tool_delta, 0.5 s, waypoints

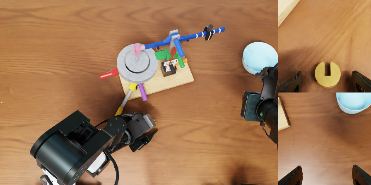R 306 698 228, 5 82 57, 100 0 -8, 53. L 31 885 198, 74 50 45, 52 1 -86, 55. Camera 898, 0 94 33, 100 0 0

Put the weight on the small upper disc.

R500500500500500500501 L504499504500501498501
